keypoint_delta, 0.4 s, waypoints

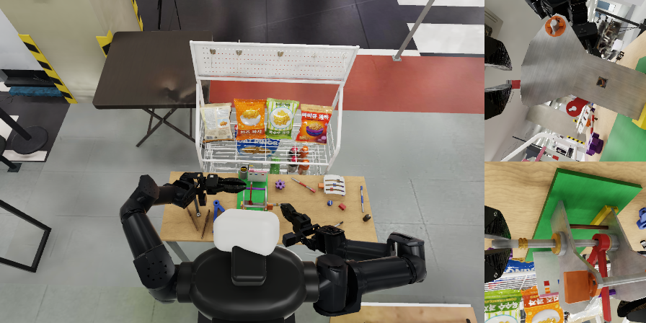R 200 1271 500, -47 43 77, 3 -87 49, 11. L 15 1162 553, 100 -2 -6, 6 34 94, 22. Camera 1347, 1 86 50, 100 -1 0

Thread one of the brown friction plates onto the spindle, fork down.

R496500500500490506500510495 L486501502499501505499498496
